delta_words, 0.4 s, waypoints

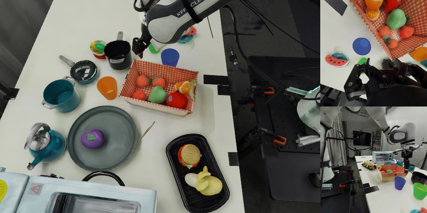R -39 609 557, -10 99 8, -78 -3 -63, 88. Camera 739, 0 89 46, 100 0 0

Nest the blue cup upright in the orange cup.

R right 52 down 10 away 39 tipnear 4 cw 11 tipright 4
